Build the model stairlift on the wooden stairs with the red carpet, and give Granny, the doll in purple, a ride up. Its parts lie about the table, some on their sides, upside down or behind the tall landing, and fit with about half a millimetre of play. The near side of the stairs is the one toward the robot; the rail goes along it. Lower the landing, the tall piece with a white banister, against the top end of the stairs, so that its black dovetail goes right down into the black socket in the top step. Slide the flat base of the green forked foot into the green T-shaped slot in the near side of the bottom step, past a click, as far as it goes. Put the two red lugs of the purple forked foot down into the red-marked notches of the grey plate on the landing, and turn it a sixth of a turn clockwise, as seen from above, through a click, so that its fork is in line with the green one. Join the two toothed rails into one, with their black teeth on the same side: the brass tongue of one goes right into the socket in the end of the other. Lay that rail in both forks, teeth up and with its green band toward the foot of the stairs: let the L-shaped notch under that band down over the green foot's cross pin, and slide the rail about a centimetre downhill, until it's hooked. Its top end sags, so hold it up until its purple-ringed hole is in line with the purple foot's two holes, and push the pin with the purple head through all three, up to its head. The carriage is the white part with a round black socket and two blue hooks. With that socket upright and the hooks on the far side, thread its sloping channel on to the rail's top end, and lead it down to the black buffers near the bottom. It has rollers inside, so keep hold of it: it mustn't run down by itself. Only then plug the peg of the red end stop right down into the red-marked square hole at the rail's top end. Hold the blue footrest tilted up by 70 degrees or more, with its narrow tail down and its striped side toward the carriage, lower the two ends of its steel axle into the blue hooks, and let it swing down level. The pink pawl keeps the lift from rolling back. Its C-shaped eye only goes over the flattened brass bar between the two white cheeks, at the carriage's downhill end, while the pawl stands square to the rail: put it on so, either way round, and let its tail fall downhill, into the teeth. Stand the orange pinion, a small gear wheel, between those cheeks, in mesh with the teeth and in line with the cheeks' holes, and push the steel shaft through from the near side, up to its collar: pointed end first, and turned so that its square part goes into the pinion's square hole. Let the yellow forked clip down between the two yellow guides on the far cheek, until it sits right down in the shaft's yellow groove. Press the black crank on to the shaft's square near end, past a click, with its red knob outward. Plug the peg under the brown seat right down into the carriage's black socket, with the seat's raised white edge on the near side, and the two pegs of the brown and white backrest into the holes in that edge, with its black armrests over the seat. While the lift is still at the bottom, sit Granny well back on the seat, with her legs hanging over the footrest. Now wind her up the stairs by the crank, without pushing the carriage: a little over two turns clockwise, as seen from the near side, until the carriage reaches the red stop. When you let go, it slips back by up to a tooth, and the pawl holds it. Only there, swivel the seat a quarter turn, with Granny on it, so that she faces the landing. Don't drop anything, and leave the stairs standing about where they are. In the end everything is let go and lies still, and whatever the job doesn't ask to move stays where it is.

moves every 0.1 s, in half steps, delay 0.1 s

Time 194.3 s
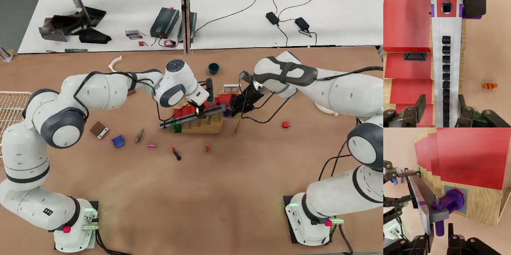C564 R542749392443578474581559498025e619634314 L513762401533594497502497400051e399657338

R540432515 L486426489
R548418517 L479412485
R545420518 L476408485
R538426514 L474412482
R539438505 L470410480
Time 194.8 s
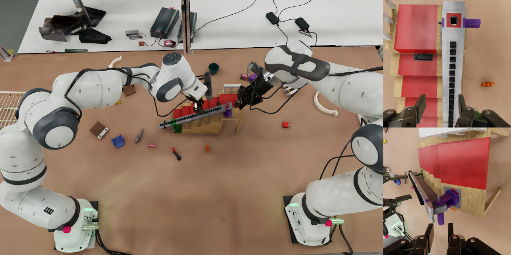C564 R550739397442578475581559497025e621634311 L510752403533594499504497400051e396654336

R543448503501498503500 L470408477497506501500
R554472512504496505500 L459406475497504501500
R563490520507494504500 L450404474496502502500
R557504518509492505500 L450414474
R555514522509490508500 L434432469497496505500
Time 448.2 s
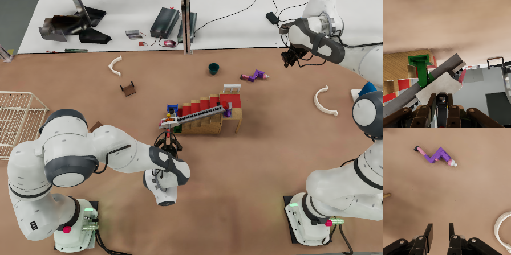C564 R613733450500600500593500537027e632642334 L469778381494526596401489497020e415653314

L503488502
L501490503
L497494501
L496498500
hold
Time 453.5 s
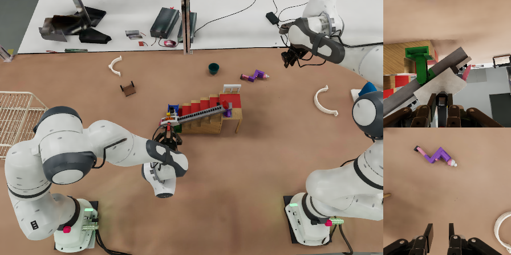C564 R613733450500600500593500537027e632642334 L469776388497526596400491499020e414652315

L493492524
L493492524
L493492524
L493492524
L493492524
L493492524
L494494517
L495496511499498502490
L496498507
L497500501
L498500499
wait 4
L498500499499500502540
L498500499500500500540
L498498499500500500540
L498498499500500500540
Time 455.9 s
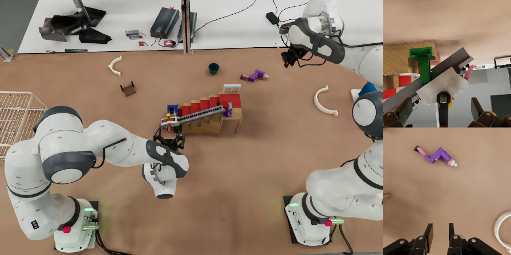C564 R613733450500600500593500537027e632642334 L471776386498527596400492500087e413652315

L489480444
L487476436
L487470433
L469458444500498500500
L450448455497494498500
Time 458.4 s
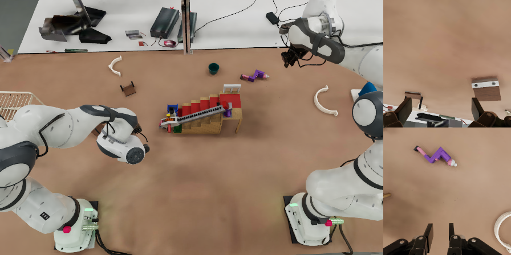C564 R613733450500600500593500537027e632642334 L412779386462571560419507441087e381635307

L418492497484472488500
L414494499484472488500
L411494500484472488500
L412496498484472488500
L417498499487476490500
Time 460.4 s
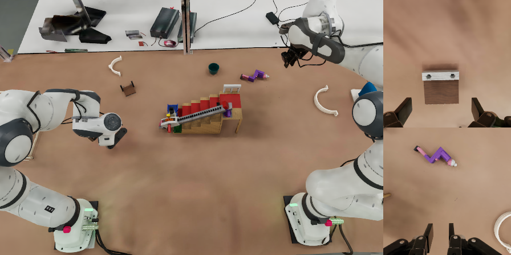C564 R613733450500600500593500537027e632642334 L379786391452582530445498417087e374636314

L502504504503500495500
L502504501
hold
L502502497
L502502497
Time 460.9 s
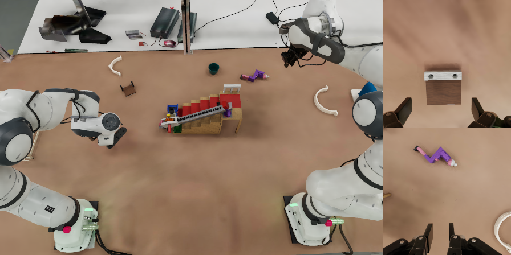C564 R613733450500600500593500537027e632642334 L379787392453583531445500417087e374636314

hold
hold
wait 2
L493512503
L486526508498498499500
L479538511
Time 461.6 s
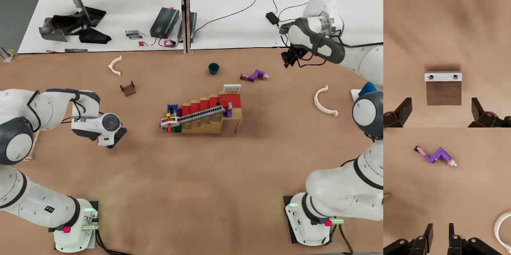C564 R613733450500600500593500537027e632642334 L379788392454583531445501417087e374636315

L479544515
L483538520
L487532522
L488526521
L488522521
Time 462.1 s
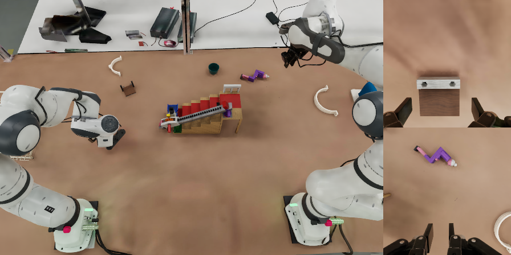C564 R613733450500600500593500537027e632642334 L375794393453583530445500416087e375638321

L489518519
L489518519
L489518519
L491514515
L492512514
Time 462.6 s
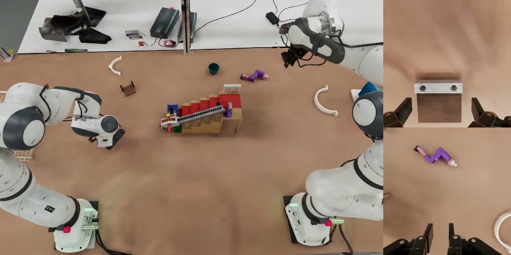C564 R613733450500600500593500537027e632642334 L374797394453583530445500416087e376640324

L493510515
L494506513
L494504513
L495502511
L495502511
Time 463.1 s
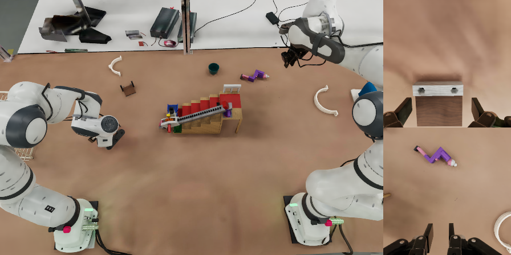C564 R613733450500600500593500537027e632642334 L373798394453583530445499416087e376641326

L497502510
L497502510
L499502506
L503502502
L504500500
L505500499
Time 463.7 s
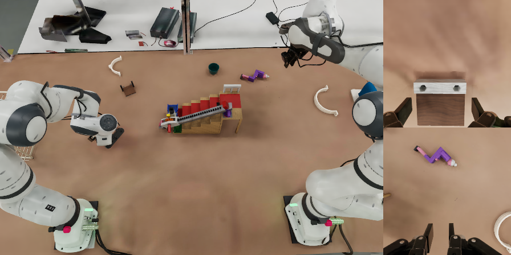C564 R613733450500600500593500537027e632642334 L373799396454584530446500416087e375641327

hold
hold
L496498500
L496498500
L496498500
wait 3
L498498499500500500460
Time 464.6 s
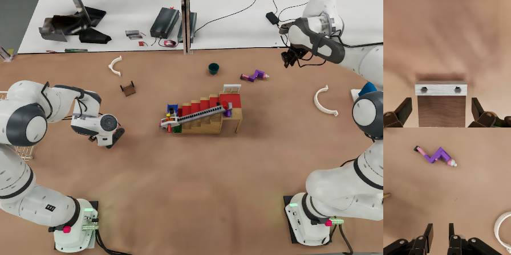C564 R613733450500600500593500537027e632642334 L373799396454584530446500416087e375642327

L498498499500500500460
L498498499500500500460
L498498499500500500460
L499492497500500500460
L499492497500500500460
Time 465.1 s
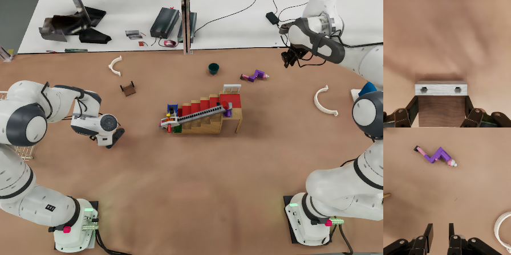C564 R613733450500600500593500537027e632642334 L373799396454584530446500416068e375641327

L499492497500500500460
L499492497
L499492497
L499492497
L499492497
L499492497
L499492497
L499492497
L499494497
L499496495
L499498495
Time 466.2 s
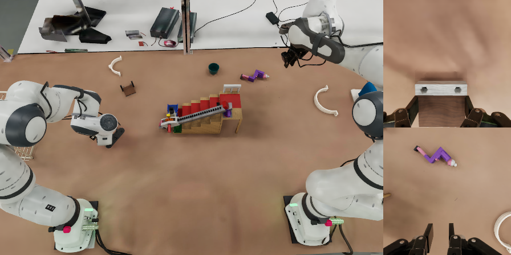C564 R613733450500600500593500537027e632642334 L373798396454584530445500416068e375641326

L499500495
hold
hold
hold
hold
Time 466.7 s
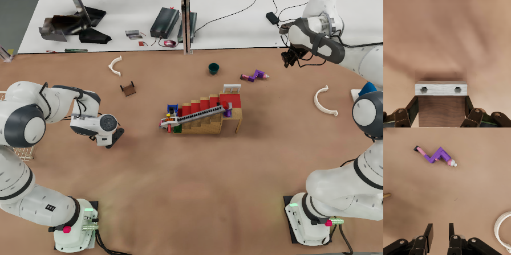C564 R613733450500600500593500537027e632642334 L373798395454584530446500416068e375641325

hold
L500494500
L500488500
L500480500
L500474500
L500466500
L501462498
L501458498
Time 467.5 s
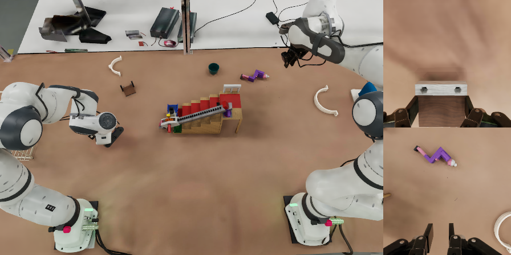C564 R613733450500600500593500537027e632642334 L373794396454584529446500416068e374639322

L501456498
L514450499500504500490
L525446501498506499490
L550450507492510498490
L571452510490514497490
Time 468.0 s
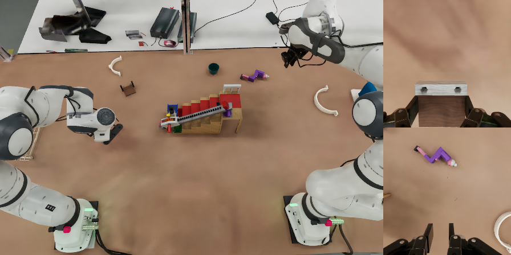C564 R613733450500600500593500537027e632642334 L375786396455584529445499417068e372636315

L565464512490514497490
L576470518489516498490
L583472522488518497490
L594472527485520498490
L602470529484524495490
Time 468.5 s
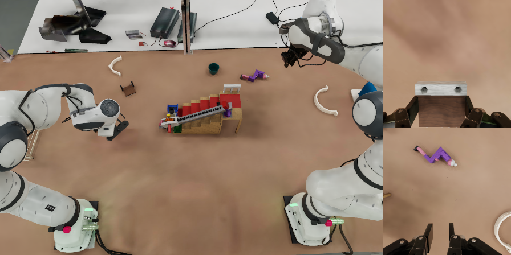C564 R613733450500600500593500537027e632642334 L388779396461589524436493423068e373634310

L603470530484526495490
L602472529483526494490
L602474529481528496490
L604476528480528495490
L600480528483528494490
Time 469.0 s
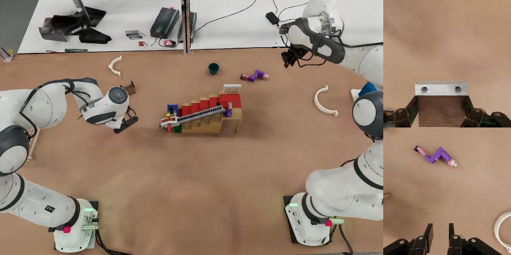C564 R613733450500600500593500537027e632642334 L404773399468593520425488435068e375634309

L603484530481528493490
L605490531479528492490
L601496531481526493490
L604498533480528490490
L609500533480528490490
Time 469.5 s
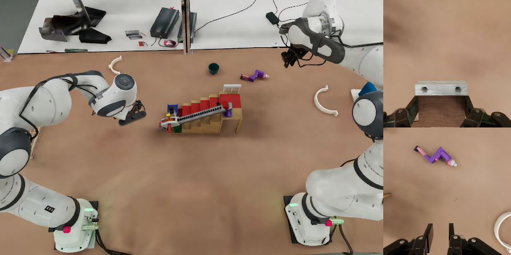C564 R613733450500600500593500537027e632642334 L419766401477596514413486452068e377635310

L604502533480528490490
L608500535483528490490
L610500534483528490490
L609500533483526490490
L610498534481526489490
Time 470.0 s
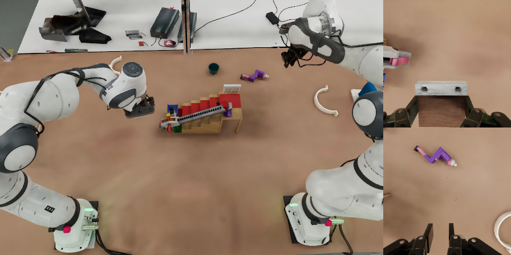C564 R613733450500600500593500537027e632642334 L436761403486599508405488472068e380637314

L611498537482524487490
L613498538484524488490
L612500540484522488490
L613502538486522489490
L599506537487518490490
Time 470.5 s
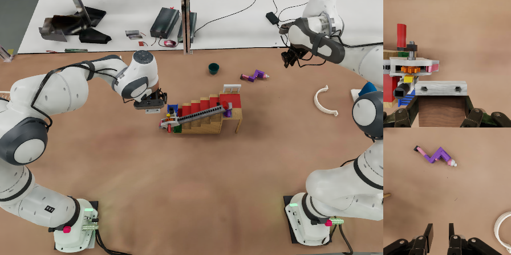C564 R613733450500600500593500537027e632642334 L455754405494600501401494492068e384640321

L591512534489514491490
L581516533489510491490
L573520530491508492490
L561522527491504495490
L551532524493502496490
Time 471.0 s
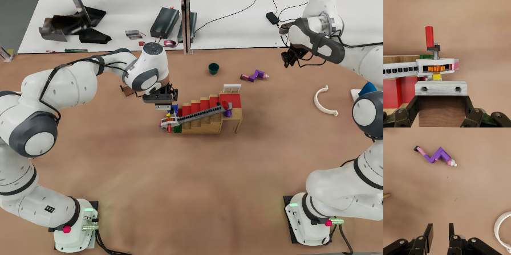C564 R613733450500600500593500537027e632642334 L466752408499600498400499501068e387644327

L543538521495500497490
L538542518
L536542517
L534538518
L530540520
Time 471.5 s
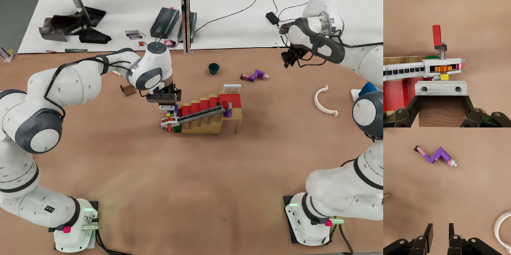C564 R613733450500600500593500537027e632642334 L469754408500600496400500502068e388646330

L527542521
L524544522
L524542522
L524536522
L523532523
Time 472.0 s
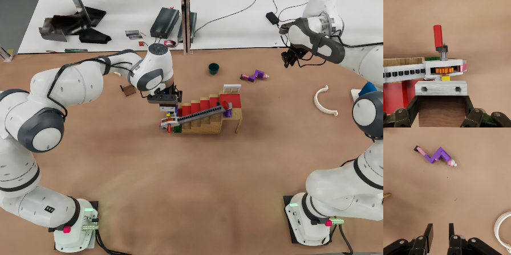C564 R613733450500600500593500537027e632642334 L470756407500600495400500503068e389647331

L523530523
L523530523
L523530523
L521530520
L514526516
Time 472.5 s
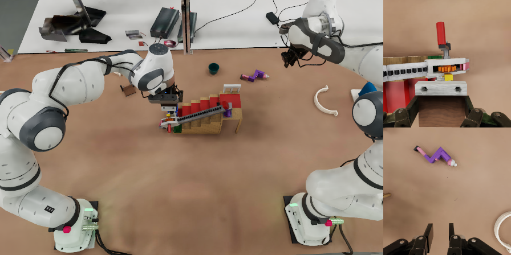C564 R613733450500600500593500537027e632642334 L471757408501600495400501503068e389648332

L505520510
L500508507
L496498502
L496492500
L495492497
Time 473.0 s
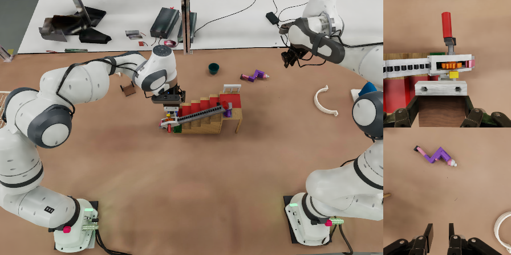C564 R613733450500600500593500537027e632642334 L473761411501600495400501501068e391651335

L493494496
L491494495
L491494495
L491494495
L492494493
L492496493
L492496493
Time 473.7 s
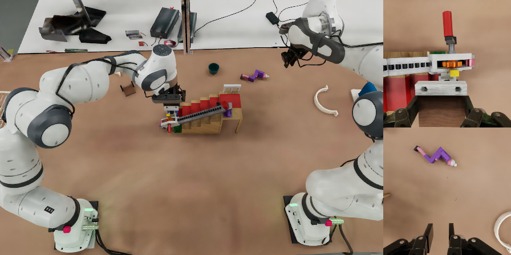C564 R613733450500600500593500537027e632642334 L473760411501600496400501501068e391651335

L492500493
L494500494
L496502495
hold
hold
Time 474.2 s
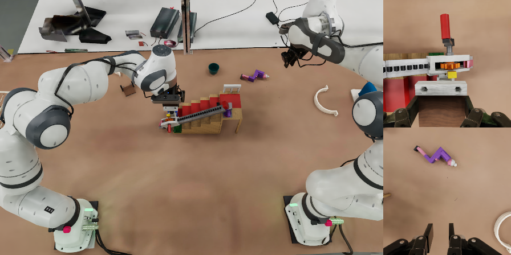C564 R613733450500600500593500537027e632642334 L472760410500600496400500501068e391650334

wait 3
L502502497503498499490
L500504493508496498490
L499504490510496499490
L501508491510498499490
L501508494507500500490
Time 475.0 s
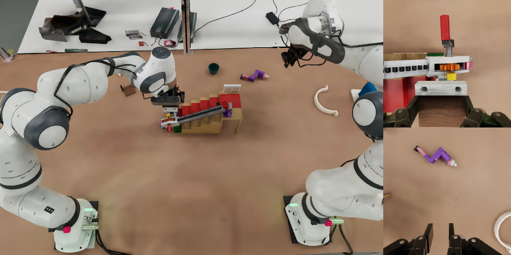C564 R613733450500600500593500537027e632642334 L472761409500600498400500499068e391649333

L504508498
L503510502
L505508503
L507506504
L506504506
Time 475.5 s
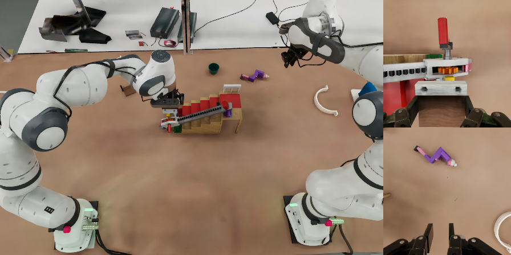C564 R613733450500600500593500537027e632642334 L471762408500600499400500500068e390649332

L508502507
L508502507
L508502507
L507504504
L503504502
L503504499
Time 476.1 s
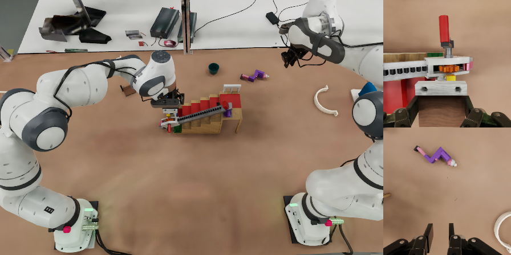C564 R613733450500600500593500537027e632642334 L472762409500600500400500500068e390649332

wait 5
L502502501
L502504501
L502504501
L502506501
L502508501
L502510501
L502510501
L502512501
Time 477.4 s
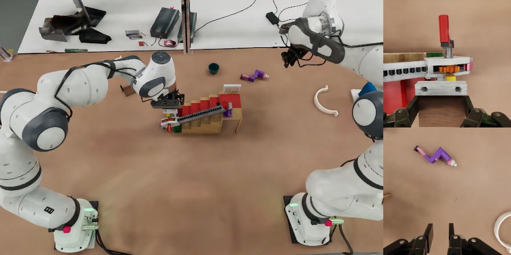C564 R613733450500600500593500537027e632642334 L472763408500600500400500500068e390649332

L503512502
L503512502
L503510502
L505508503
L505508503
L505508503
L505508503
L506506501
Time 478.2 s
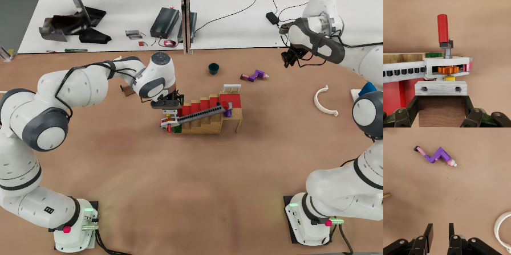C564 R613733450500600500593500537027e632642334 L472764408500600501400500500068e390649332

L505504503
L503502502
L503500502
L503500502
hold
hold
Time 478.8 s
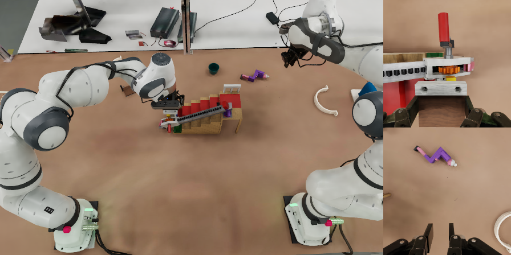C564 R613733450500600500593500537027e632642334 L472765409500600500400500500068e391649333

hold
hold
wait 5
L499504497497500501490
L499510497
L499516497
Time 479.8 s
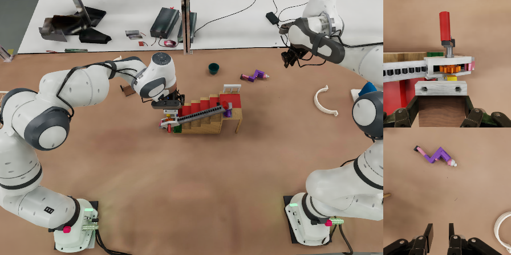C564 R613733450500600500593500537027e632642334 L472765409500600500400500500068e391650333

L500518500
L500518500
L500518500
L500518500
L502516501
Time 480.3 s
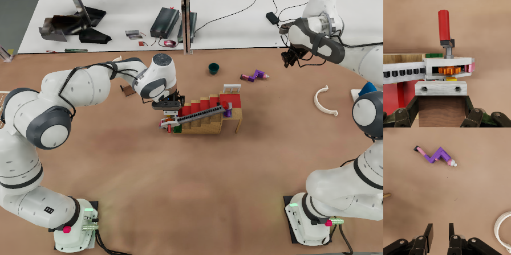C564 R613733450500600500593500537027e632642334 L472767408500600499400500500068e391651334

L501516503
L500516504
L500516504
L500518504
L500514504
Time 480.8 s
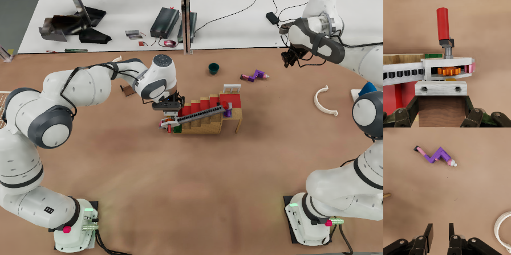C564 R613733450500600500593500537027e632642334 L472769409499600498400499500068e392651335

L500512504
L502504501
L503496499
L503496499
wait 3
L501496498500500500518
L501496498500500500518
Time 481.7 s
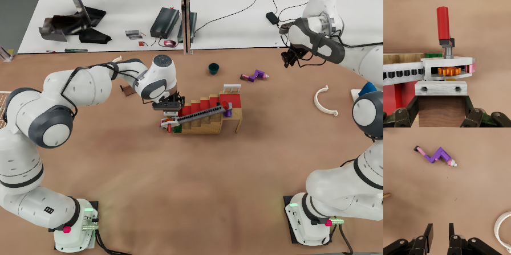C564 R613733450500600500593500537027e632642334 L472769409500600499400500500068e392651335

L501496498500500500518
L501494498500500500515
L498488499
L497482498
L495472497
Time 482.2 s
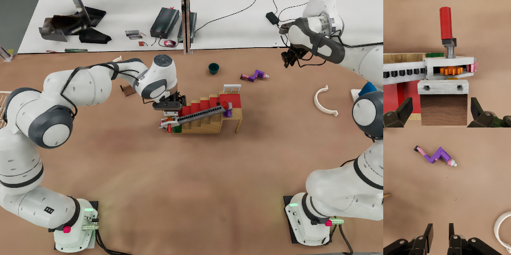C564 R613733450500600500593500537027e632642334 L473768409500600499400500500085e392651335

L493462496
L490450494
L488440493
L489434491
L487432490
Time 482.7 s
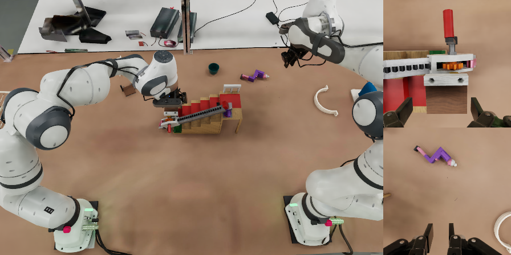C564 R613733450500600500593500537027e632642334 L474761410500600501400500500085e391650333

L474442496499498502500
L460452504501496503500
L439482516507492504500
L419506526514490508500
L417520525515490509500
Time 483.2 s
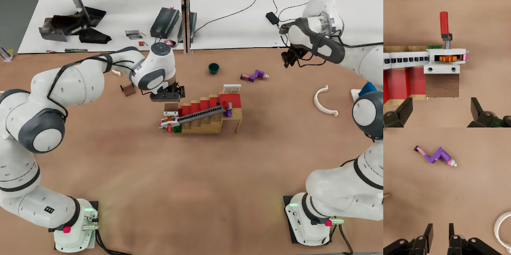C564 R613733450500600500593500537027e632642334 L469753414497600504400497497085e389647330

L413532527522490511500
L411534528526488511500
L414532525527488509500
L410530525529488510500
L407530526533486511500
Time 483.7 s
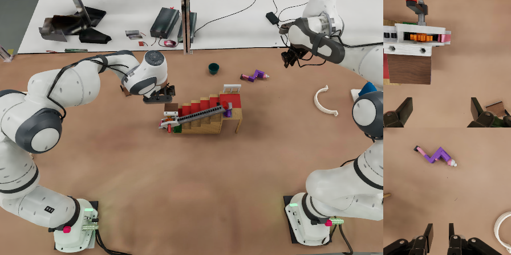C564 R613733450500600500593500537027e632642334 L455760422490598519401492488085e387645329

L421522518529488510500
L422524516530488509500
L420524519532488510500
L432518515528490508500
L428522515528490508500
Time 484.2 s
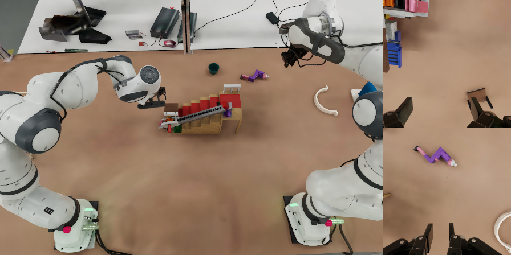C564 R613733450500600500593500537027e632642334 L443766429481591536403489478085e386645328

L425524520533488508500
L435518514527490505500
L434524516527490505500
L431530521529490506500
L439528519526492504500
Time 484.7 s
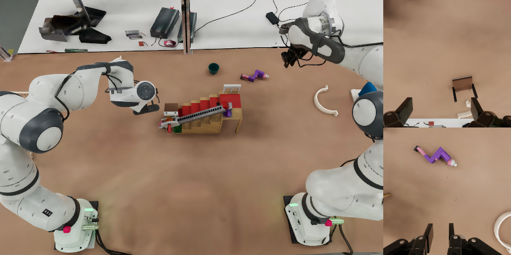C564 R613733450500600500593500537027e632642334 L431770434474581553406490468085e387645328

L436538520526492504500
L432544527527492505500
L438544525526492504500
L431548528525492506500
L426548533526492507500
